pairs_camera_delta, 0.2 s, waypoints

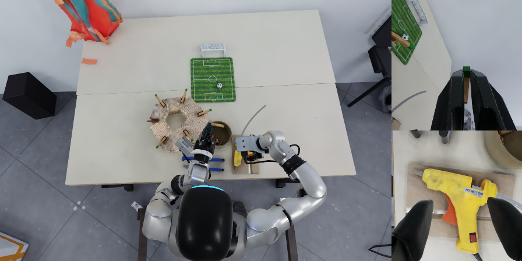R 188 79 954, -40 32 86, -9 -95 31, 53. L 42 -13 806, 23 -90 38, 24 -33 -91, 6. Camera 998, 0 -32 -95

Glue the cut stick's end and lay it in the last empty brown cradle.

R: position x=+22 y=-9 z=+3 rotation rx=+0.6 ry=+4.2 rz=-1.5 grip=-1 | L: position x=+0 y=+0 z=+0 grip=-6
